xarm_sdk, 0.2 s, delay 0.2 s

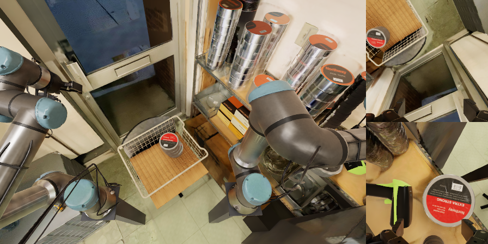R 162 -809 189, -10 -3 -99, 8 100 -4, 87. L 378 418 305, 46 1 -89, 1 100 2, 88. Camera -162 -43 889, 54 -2 -84, -3 -100 0
right.set_servo_cartesian([162.4, -809.1, 189.5, -177.9, -5.7, 175.4])
right.set_gripper_position(843)
left.set_servo_cartesian([378.4, 418.5, 305.1, 179.0, 27.1, 179.2])
left.set_gripper_position(850)

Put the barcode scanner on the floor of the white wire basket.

right.set_servo_cartesian([180.1, -909.3, 112.2, -177.6, -7.3, 175.4])
right.set_gripper_position(850)
